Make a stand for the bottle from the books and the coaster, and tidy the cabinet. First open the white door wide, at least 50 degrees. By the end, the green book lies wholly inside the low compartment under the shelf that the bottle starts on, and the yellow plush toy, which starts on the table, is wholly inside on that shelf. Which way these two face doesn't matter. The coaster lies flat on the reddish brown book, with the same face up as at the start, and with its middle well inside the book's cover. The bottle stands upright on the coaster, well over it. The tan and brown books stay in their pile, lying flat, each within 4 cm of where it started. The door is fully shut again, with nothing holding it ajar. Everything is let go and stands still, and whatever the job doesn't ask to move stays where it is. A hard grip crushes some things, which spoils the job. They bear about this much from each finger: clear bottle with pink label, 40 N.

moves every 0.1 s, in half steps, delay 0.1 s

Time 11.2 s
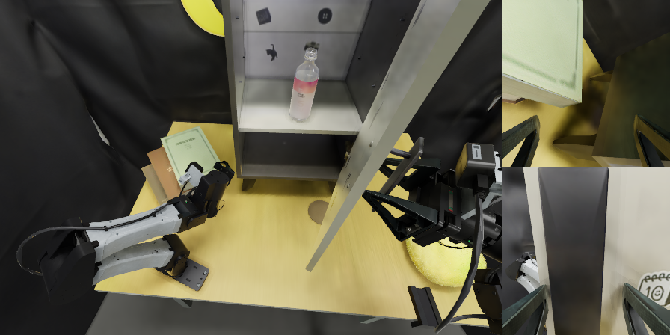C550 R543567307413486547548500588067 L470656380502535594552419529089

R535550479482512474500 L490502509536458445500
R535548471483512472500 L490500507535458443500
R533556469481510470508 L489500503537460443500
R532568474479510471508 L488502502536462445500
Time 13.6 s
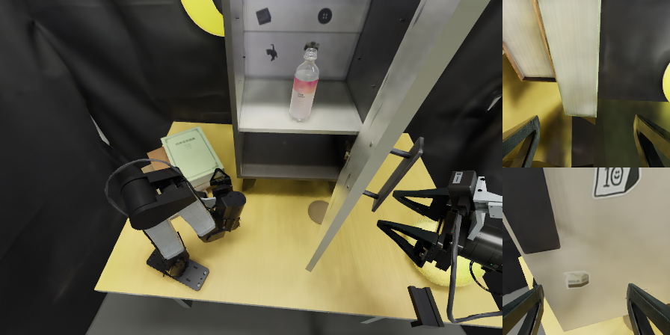C550 R557587306425525561564504577075 L469666381473510596496401510089

hold
R517524509492506494506 L497504511500496500500
R537548518483512486506 L495508525502492499500
R544558522480514483500 L495508533502490501500
R551568524475514480511 L493500546504488499500
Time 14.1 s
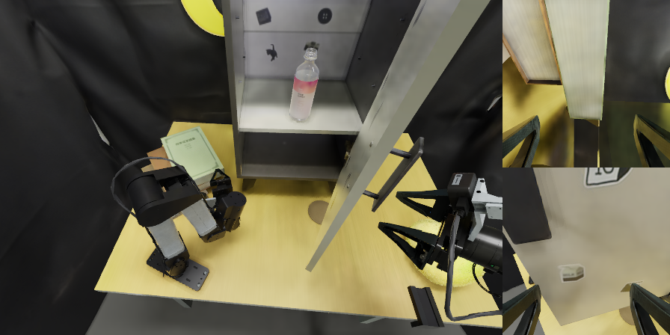C550 R560590307428529563567503574080 L468668382471511595498401511089

R554574521475512478510 L493492554507490496500
R555566517477510478506 L494492556507492494500
R557566514477508478500 L494494556503496497500
R557564510476508476500 L494492556503498497500
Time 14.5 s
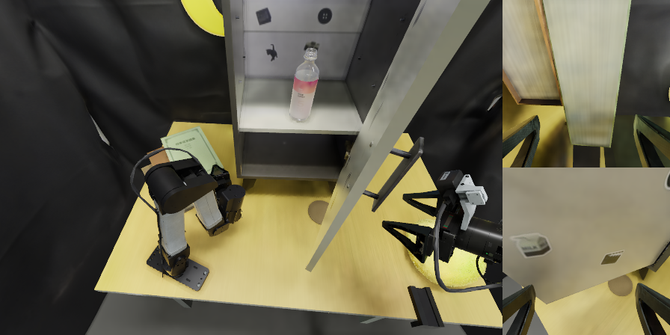C550 R570601312437545563573507568090 L465670389463509593497400509089

R557562508476508476500 L494492556
R561562509474508476507 L499496540
R566562510474506476507 L507494525
R569562508474506476500 L513492515
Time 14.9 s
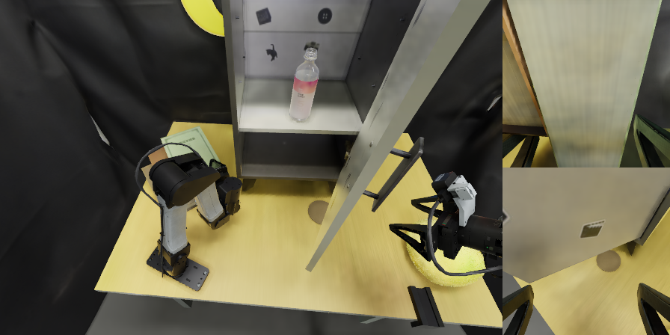C550 R580610315446559560577507563095 L462670395461509591496400508089

R571562508472506477500 L510494514502504499460
R571562506473506479500 L510494512502502499460
R573560505473506479500 L508494512502502499460
R574560503473506479500 L507496508500502500460
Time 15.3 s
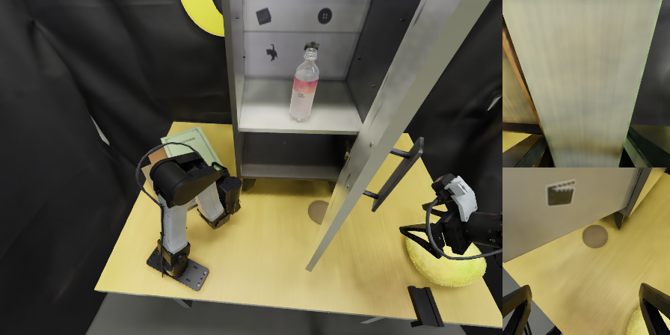C550 R591619317456572553580506559097 L463669395461509592496400508046

R574558503470504478500 L502500506498502501460
R576556502470504478500 L501502504499502498460
R552540499479502485500 L501502504499502498460
R553542497479504485500 L501502502
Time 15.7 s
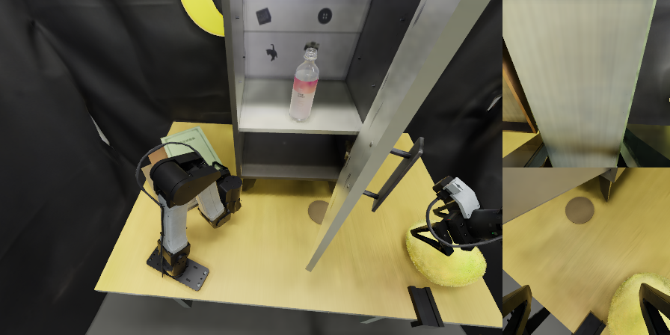C550 R603628319466583544583505556097 L463668396461508592496400507042

R560544497476504484500
R572550503474504483500 L501504502
R557542502478504488500
R556544500477504486500
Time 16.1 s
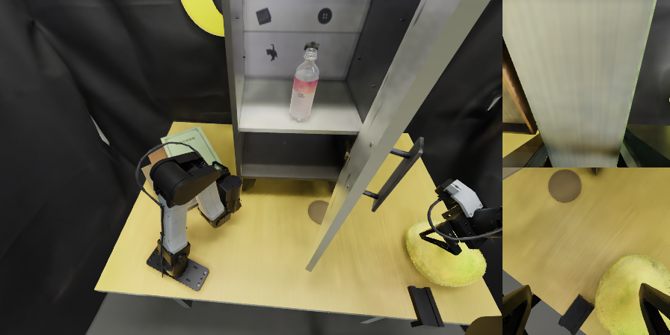C550 R613634319473590535584504554097 L463668396461508592496400507042

R562542498476504484500 L502504499
R576546502476504482500 L502504499
R561540501480504487500 L502504499
R560544499477504486500 L502486499502502501490
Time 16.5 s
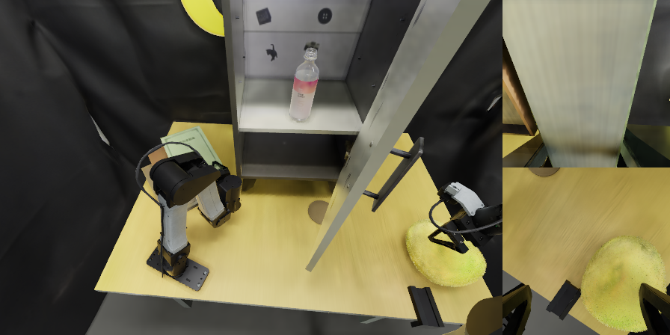C550 R622640320481595526586503552097 L463668396461508592496400507042

R562544498476504484500 L502470499
R575550500473504481500 L502452499507502502490
R558542497478504488500 L501456498507500502490
R561544496477504486500 L501448498510498505490
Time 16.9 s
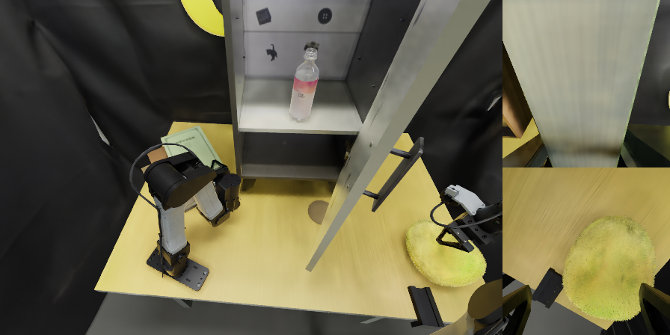C550 R632647321490598516587501550097 L463667397463508592496400507041

R566544497476504484500 L501432496514498504490
R574548497474506483500 L503416495516498506490
R559544495478504488500 L498418494518496503490
R533530492483504493500 L496408493520492504490
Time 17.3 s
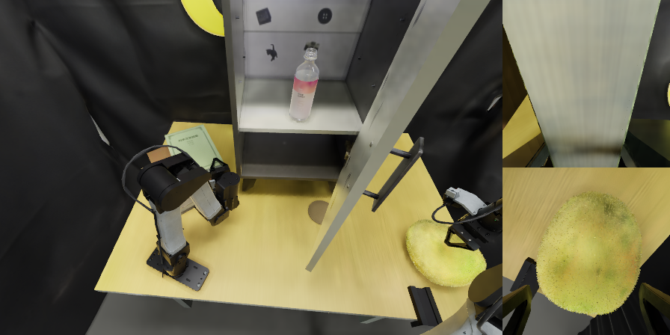C550 R642653322498600506588499548097 L465664397467508594497400508041

R512512492491502497500 L491404492521488506490
R505504494 L489396491523488506490
R501504496 L489404491521488502490
R499504496 L489408493523486499490
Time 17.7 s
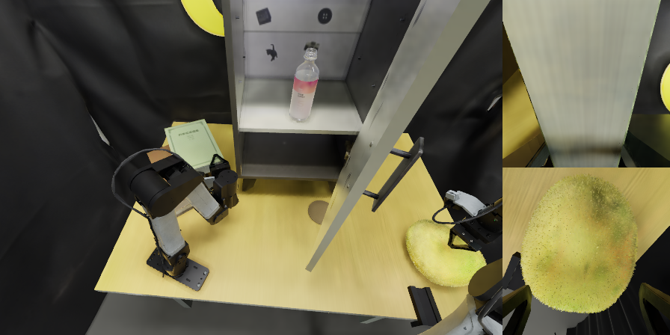C550 R645655321501600502588498547097 L465658397468505595501400506041

R499504496 L491414492521486500490
R499504496 L491416492521486500490
R497504497 L491410492524486497490
R497506497 L492406494525486494490
